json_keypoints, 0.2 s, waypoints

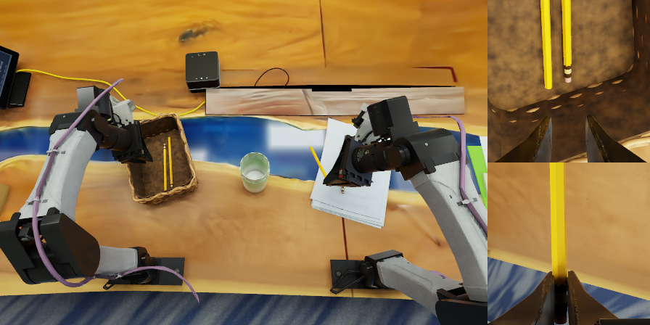R 208 -172 216, 20 45 -87, -20 -85 -49, 6. L 296 311 143, 28 -20 -94, 15 -96 25, 18. Camera 0 -1 851, 37 5 -93, 2 -100 -4
{"right": {"points": [184.2, -226.4, 320.6, 211.1, -161.1, 222.7, 205.9, -183.6, 209.8]}, "left": {"points": [262.8, 335.1, 255.4, 299.3, 292.8, 147.4, 293.5, 329.5, 137.9]}}

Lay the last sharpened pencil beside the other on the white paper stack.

{"right": {"points": [174.4, -249.1, 293.8, 213.4, -199.0, 191.4, 210.8, -217.2, 183.5]}, "left": {"points": [262.6, 335.2, 255.3, 299.3, 292.5, 147.5, 293.5, 329.7, 137.8]}}
